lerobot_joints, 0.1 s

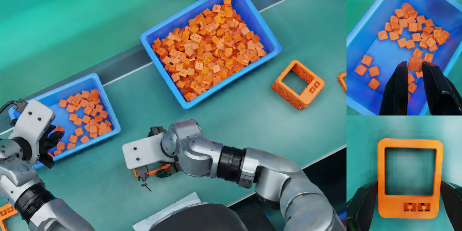R joints -45 -11 46 13 -21 51 55, 239 -1 14, 5 36 -93, 98 -18 -1, 63. L joints -65 21 -139 119 -112 6 -80, 356 156 81, 25 -54 -81, -84 -53 10, 16. Camera 115 14 1029, 18 -8 -98, -41 -91 0
{"right_j1.pos": -44.6, "right_j2.pos": -11.1, "right_j3.pos": 46.1, "right_j4.pos": 13.1, "right_j5.pos": -20.5, "right_j6.pos": 50.8, "right_j7.pos": 54.7, "right_grip.pos": 77, "left_j1.pos": -65.3, "left_j2.pos": 20.7, "left_j3.pos": -139.1, "left_j4.pos": 119.1, "left_j5.pos": -111.9, "left_j6.pos": 6.1, "left_j7.pos": -80.1, "left_grip.pos": 20}

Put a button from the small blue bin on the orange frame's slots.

{"right_j1.pos": -44.5, "right_j2.pos": -10.8, "right_j3.pos": 46.3, "right_j4.pos": 13.1, "right_j5.pos": -20.3, "right_j6.pos": 50.7, "right_j7.pos": 54.9, "right_grip.pos": 64, "left_j1.pos": -64.0, "left_j2.pos": 21.8, "left_j3.pos": -139.5, "left_j4.pos": 119.4, "left_j5.pos": -112.4, "left_j6.pos": 2.0, "left_j7.pos": -84.5, "left_grip.pos": 2}
